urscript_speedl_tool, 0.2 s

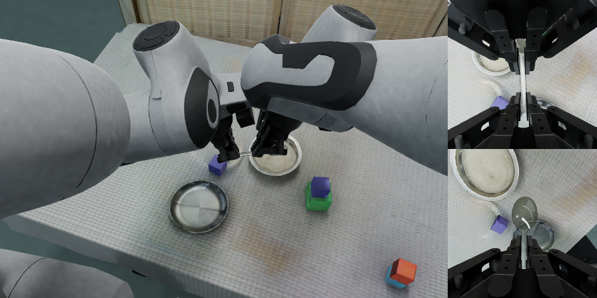R 78 627 412, -33 94 -6, 13 -2 -99, 7. L 22 626 405, 34 94 5, 11 1 -99, 7. Camera 812, 1 84 55, 100 -1 0

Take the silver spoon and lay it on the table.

speedl(in_tool([0.000, 0.000, 0.000, 0.00, 0.00, 0.00]), a=5) # right
rq_move(255) # right
speedl(in_tool([-0.003, -0.001, 0.000, 0.00, 0.00, 0.00]), a=5) # left
rq_move(245) # left
